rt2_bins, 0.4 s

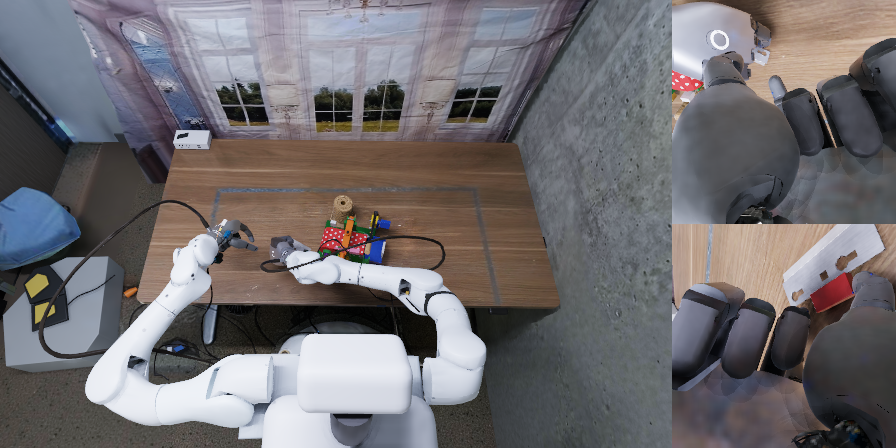R 500 186 21, 61 -35 -71, -51 -86 -1, 51, tips -72 -130 235, -68 -191 235, -26 -135 139, -12 -143 129, 5 -151 122. L 448 291 181, -18 -41 -89, 82 44 -37, 31, tips -69 148 218, -69 189 219, -32 147 125, -13 153 117, 9 153 118. Camera -107 31 1335, 48 0 -88, 1 -100 1

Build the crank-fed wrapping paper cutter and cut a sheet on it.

0 128 128 126 128 128 128 146 130 125 128 129 130 128 128 128 128 128 128 128 128 128 128 128 128 128 128 128 128 173 128 128 128 128 128 128 128 128 128 128 128 128 128 128 128
